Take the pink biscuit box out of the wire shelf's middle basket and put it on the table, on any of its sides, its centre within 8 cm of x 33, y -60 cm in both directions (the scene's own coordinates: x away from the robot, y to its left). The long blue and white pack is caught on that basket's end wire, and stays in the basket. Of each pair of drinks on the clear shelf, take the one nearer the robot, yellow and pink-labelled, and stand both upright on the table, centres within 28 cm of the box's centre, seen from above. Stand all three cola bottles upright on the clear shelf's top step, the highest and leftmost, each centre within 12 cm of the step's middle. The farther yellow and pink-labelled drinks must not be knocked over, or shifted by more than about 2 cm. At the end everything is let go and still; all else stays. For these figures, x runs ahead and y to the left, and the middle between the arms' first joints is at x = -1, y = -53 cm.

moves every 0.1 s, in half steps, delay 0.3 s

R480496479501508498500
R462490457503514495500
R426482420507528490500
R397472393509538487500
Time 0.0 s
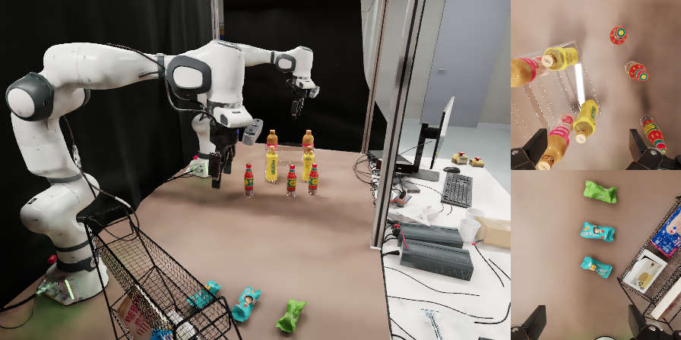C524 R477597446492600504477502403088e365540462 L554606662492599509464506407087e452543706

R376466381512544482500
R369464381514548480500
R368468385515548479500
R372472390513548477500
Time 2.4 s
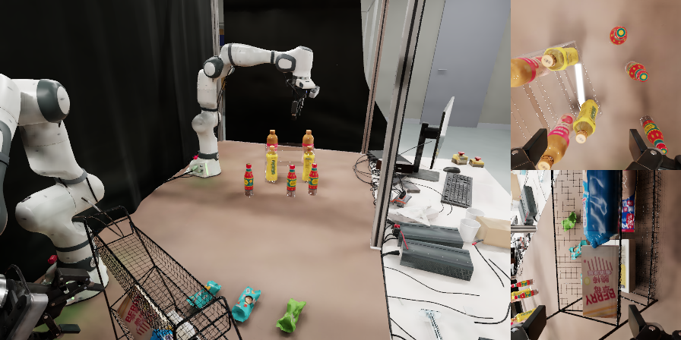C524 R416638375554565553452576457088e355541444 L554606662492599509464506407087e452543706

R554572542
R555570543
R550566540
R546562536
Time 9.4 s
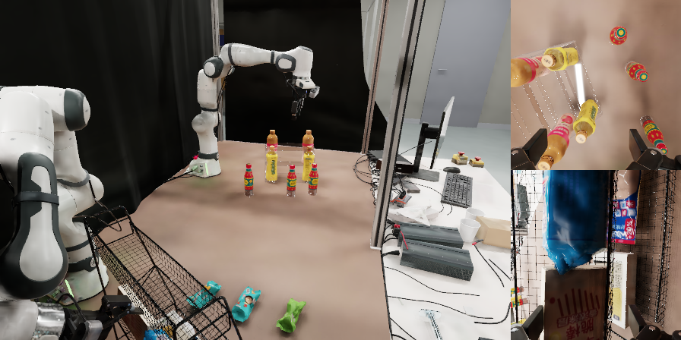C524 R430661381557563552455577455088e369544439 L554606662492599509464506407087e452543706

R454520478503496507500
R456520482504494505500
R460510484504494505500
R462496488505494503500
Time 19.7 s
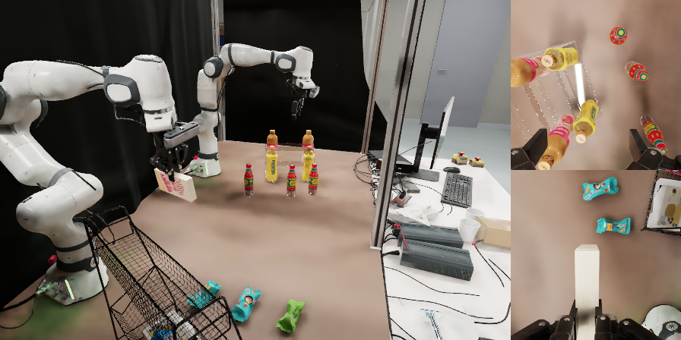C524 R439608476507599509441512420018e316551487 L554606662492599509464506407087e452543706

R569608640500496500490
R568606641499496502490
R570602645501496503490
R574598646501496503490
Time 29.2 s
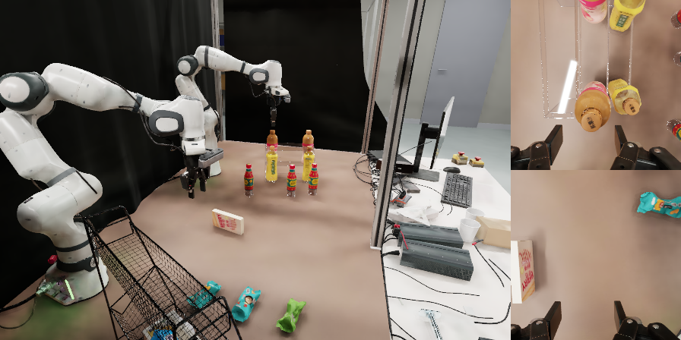C524 R446640512500600500449500414060e332545487 L527625704500600501499501400060e409541720

L502526501
L503552499
L503572499
L502582501
L503560502499500502460
L503536502499500502460
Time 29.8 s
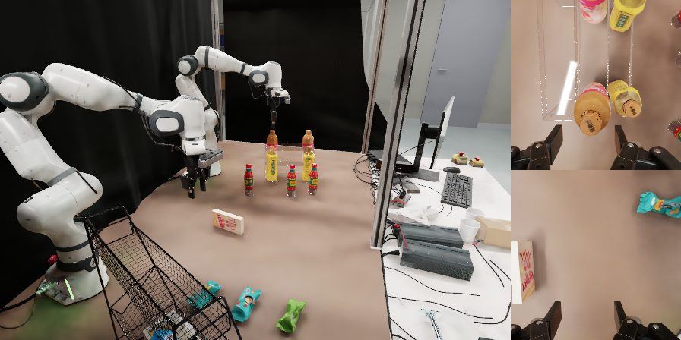C524 R446640512500600500449500414060e332545487 L528628704501600501499501400060e409541720

L503514502499500502460
L503502502500500500460
L502500504500500500464
L502500504500500500470
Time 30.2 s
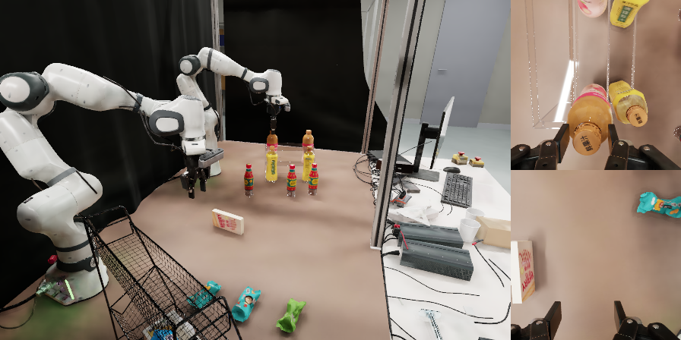C524 R446640512500600500449500414060e332545487 L528637703500600501499501400040e411541719

L499474502500500500470
L497446501500500500470
L496416499
L491390499
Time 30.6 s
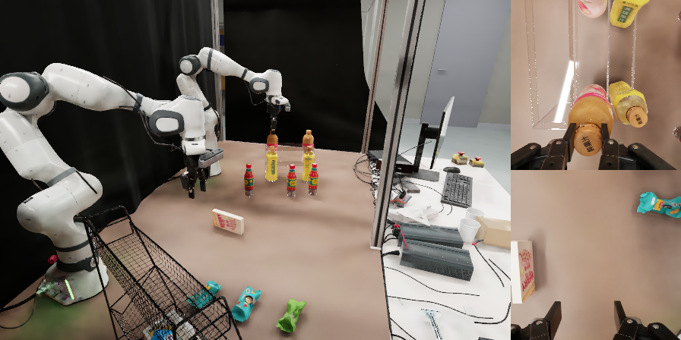C524 R446640512500600500449500414060e332545487 L528637703500600500499500400030e411541720

L492400497
L494422498
L494450498
L493468500
L496474499
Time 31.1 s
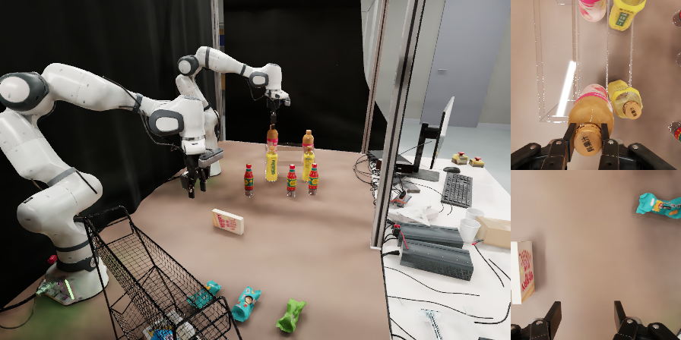C524 R446640511500600499449499414060e332545487 L527628703501600500499500400030e409541720

L496474499
L497474501
L497474501
L497444501
L497416501
L497364498
L498326496
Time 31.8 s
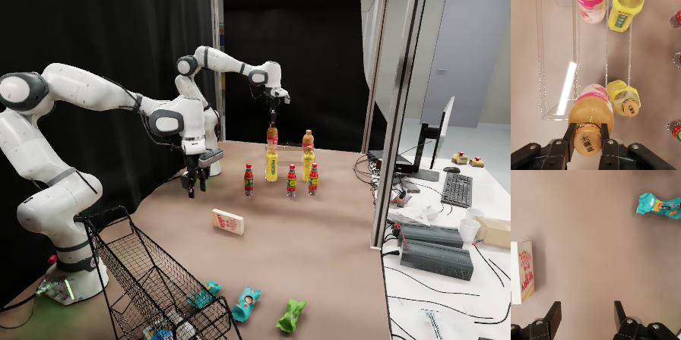C524 R446640511500600499449499414060e332545487 L527626703501600500499500400030e408542720

L494308477
L489308459
L482352417
L477396382
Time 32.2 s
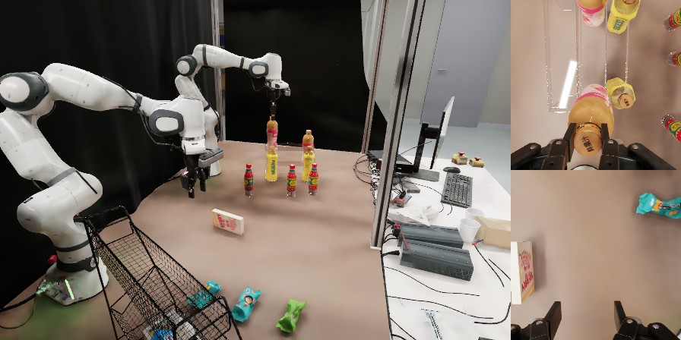C524 R446640511500600499449499414060e332545487 L527612703500600500499500400030e408542720

L474456354
L473498341501500506490
L473524338501500506490
L477536339
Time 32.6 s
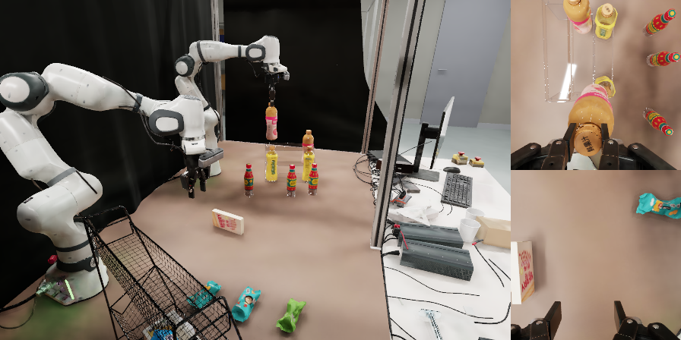C524 R446640511500600499449499414060e332545487 L524593690503600500499500400030e407542719

L483540341
L485542339
L485544339
L485544339
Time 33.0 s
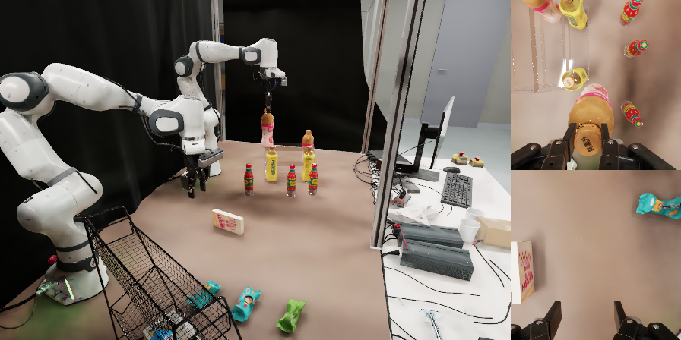C524 R446640511500600499449499414060e332545487 L518598665500600500498500400030e411541717

L486546340
L487548338
L491556341
L495564341
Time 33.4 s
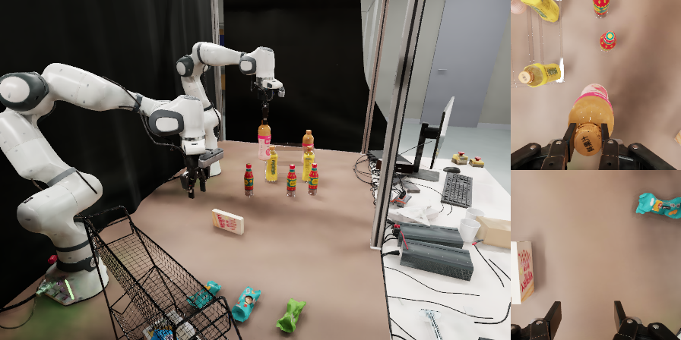C524 R446640511500600499449499414060e332545487 L513608641500600501498501400030e417540713

L500580352
L505594362
L510610383
L514622403
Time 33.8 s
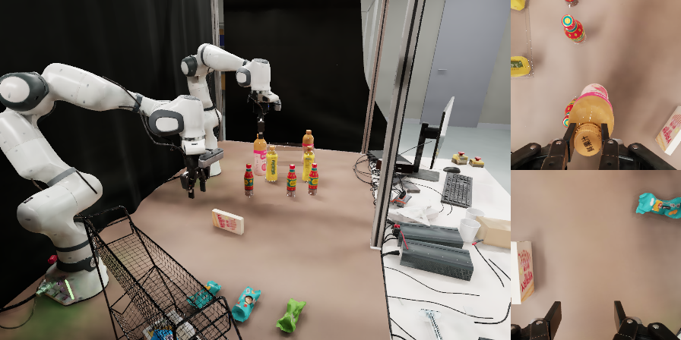C524 R446640511500600499449499414060e332545487 L507620618500600500499500400030e427540707

L519608433
L522590457
L522556479
L521528490
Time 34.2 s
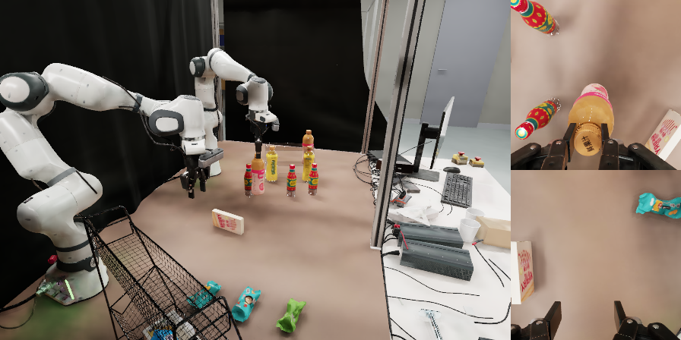C524 R446640511500600499449499414060e332545487 L504640601499600500499500400030e440541699

L519510496
L518502498500502493490
L518504498500502493490
L518508498500502493490
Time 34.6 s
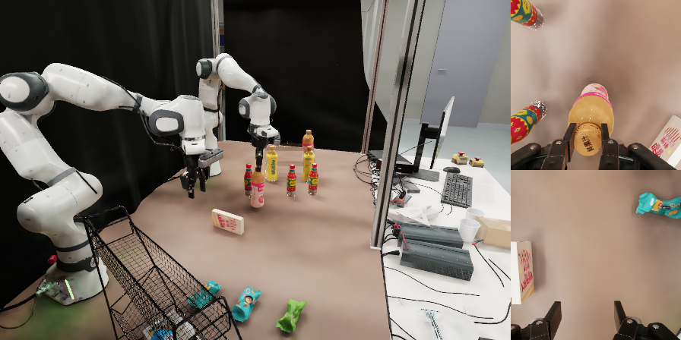C524 R446640511500600499449499414060e332545487 L505653598497600500499500400030e449544695

L518512498
L518514498
L517506497
L517496497
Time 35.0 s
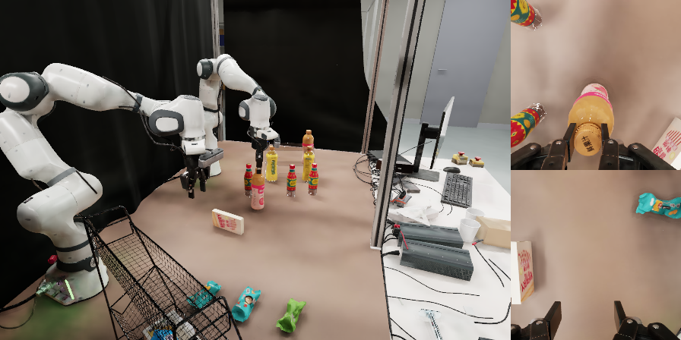C524 R446640511500600499449499414060e332545487 L505655598498600500499500400030e449545694

L517496500501500496540
L517498500501500496540
L517498500501500496540
L516498501501502496536
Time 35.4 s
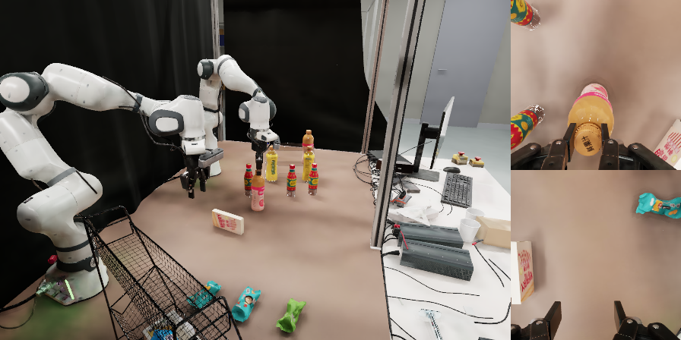C524 R446640511500600499449499414060e332545487 L505657597498600500499500400030e450545694

L516498501501502496527
L515498503502502497517
L515498503502502497508
L515498503
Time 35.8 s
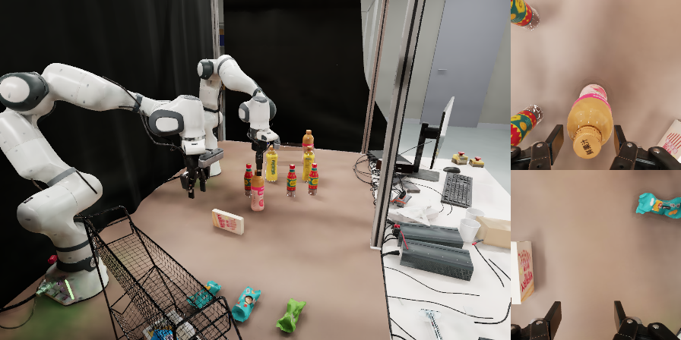C524 R446640511500600499449499414060e332545487 L505657597498600500499500400063e450545694

L515498503
L515498503
L515498503
L513498502
L511498502
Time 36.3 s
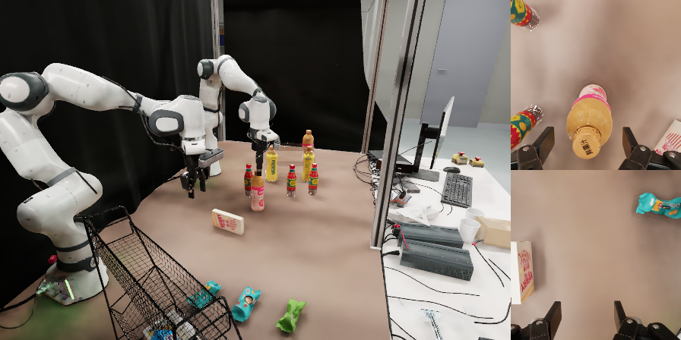C524 R446640511500600499449499414060e332545487 L505657597499600500499500400076e450545694

L507500500
L504502501
hold
hold
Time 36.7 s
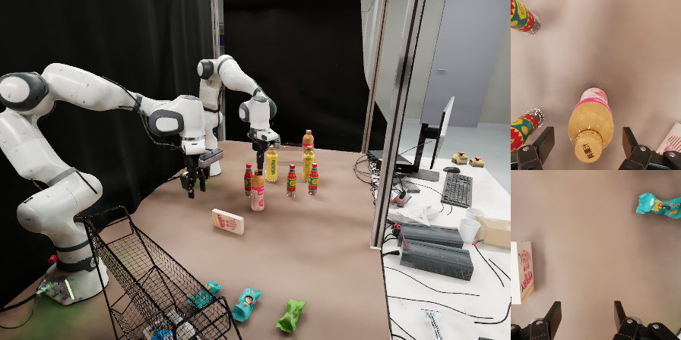C524 R446640511500600499449499414060e332545487 L507656597500600500498500400076e450545694

hold
L498474506
L496444512
L483422546502500501484
L465410583501500503484
L445432632501500503488
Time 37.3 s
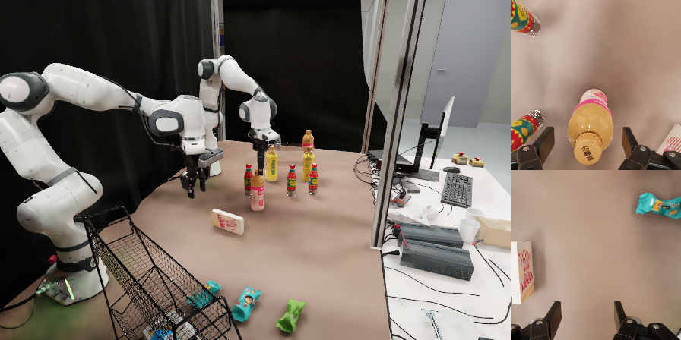C524 R446640511500600499449499414060e332545487 L507656597501600500498500400076e450545694

L431464671
L423502693
L420526697
L432540662
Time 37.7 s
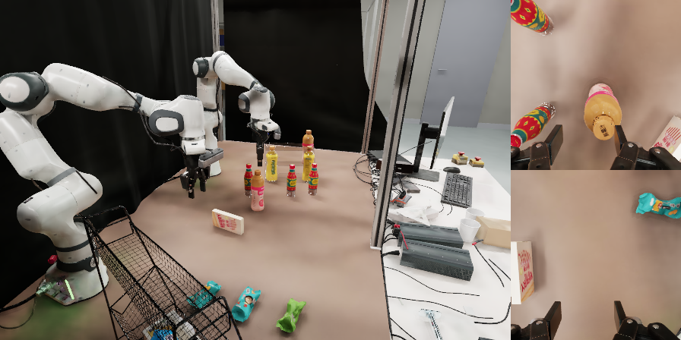C524 R446640511500600499449499414060e332545487 L505646604499600500499500400059e441542699

L447544624497502493500
L465532576495502494500
L477520540493504495500
L486510520493504495500
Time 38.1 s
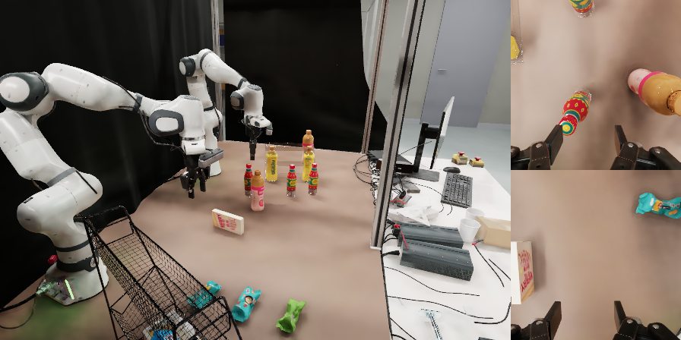C524 R446640511500600499449499414060e332545487 L496649628497600503500503400059e422539709

L492504509494504498500
L491502506494502498500
L491502506496502499500
L491502506
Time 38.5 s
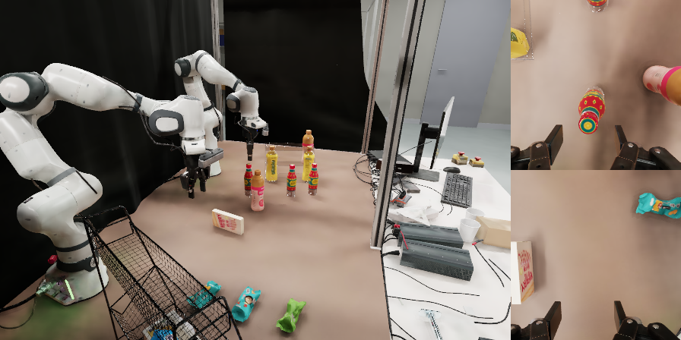C524 R446640511500600499449499414060e332545487 L494652635499600503500503400059e415540712

L491502506
L491502506
L491502506
L491502506
L494500505
L495500504
hold
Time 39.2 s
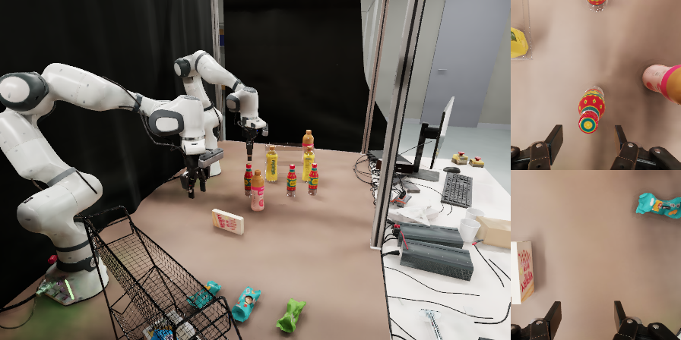C524 R446640511500600499449499414060e332545487 L493652635499600502499502400059e414540712

hold
hold
hold
hold
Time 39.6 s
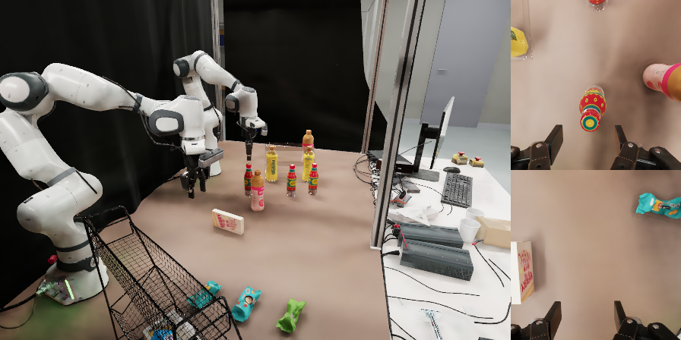C524 R446640511500600499449499414060e332545487 L493652636500600501499501400059e413540713

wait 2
L500526500
L501552498
L500572500
L498586496
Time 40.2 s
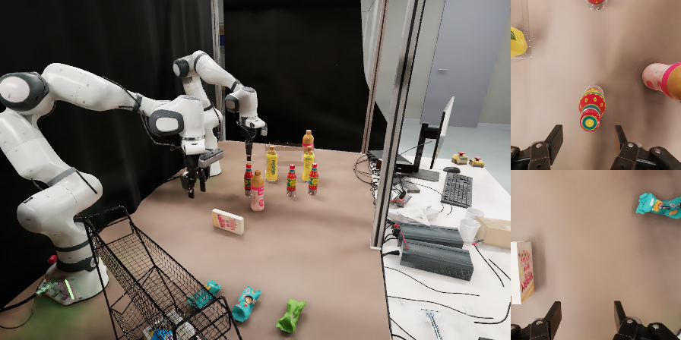C524 R446640511500600499449499414060e332545487 L493652636500600501499501400059e413540713

L497566493501500503460
L500542490502500501460
L501520491502500501460
L502508489502500501460
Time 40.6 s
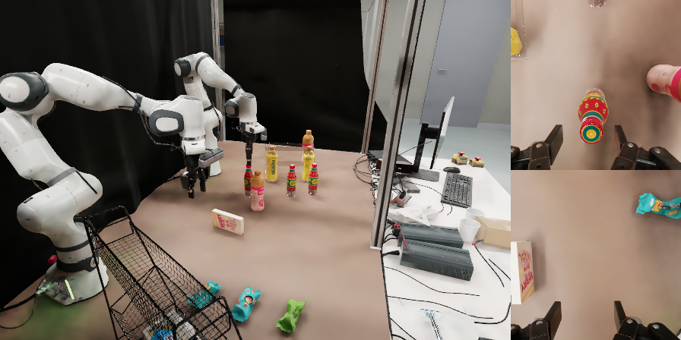C524 R446640511500600499449499414060e332545487 L493661637501600499499499400057e415540712

L501504491503500499464
L501504491503500499473
L503476492503500499473
L502448494503500499473
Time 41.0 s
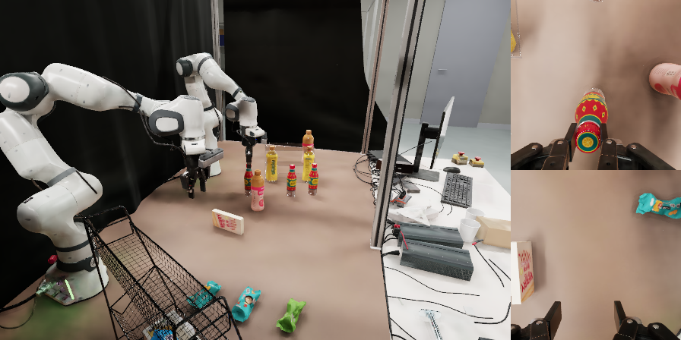C524 R446640511500600499449499414060e332545487 L493664636500600499499499400027e418540711

L507398500
L510356510
L523328526
L532318539
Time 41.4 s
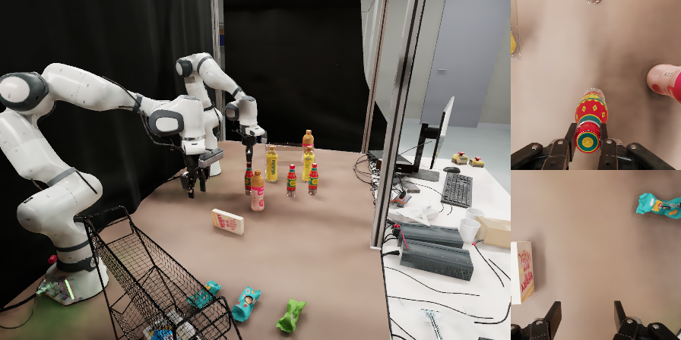C524 R446640511500600499449499414060e332545487 L493661636501600499499499400027e416540712

L545326558
L558338571
L577358589508500503490
L590372598508500503490
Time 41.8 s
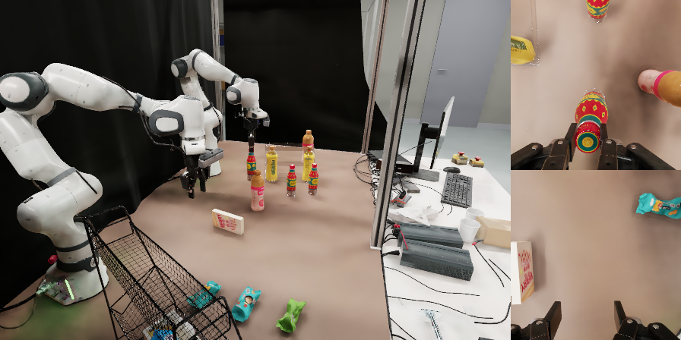C524 R446640511500600499449499414060e332545487 L497639638501600498498498400027e408541717

L602392609508500506490
L610406615508500506490
L617424619510498507490
L622436623510498507490
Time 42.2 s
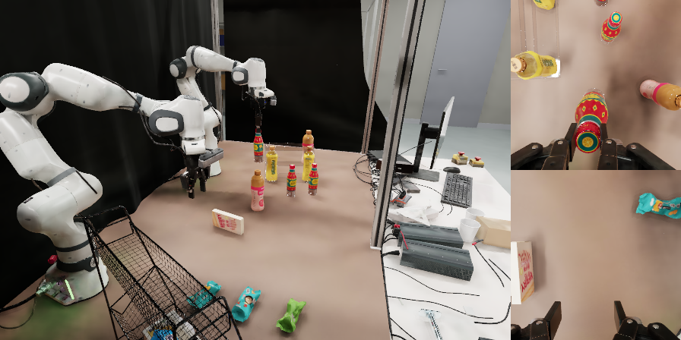C524 R446640511500600499449499414060e332545487 L507617650502600496498496400027e405542720

L628450624510498507490
L630460626510500510490
L632470629510500510490
L632478632510500510490
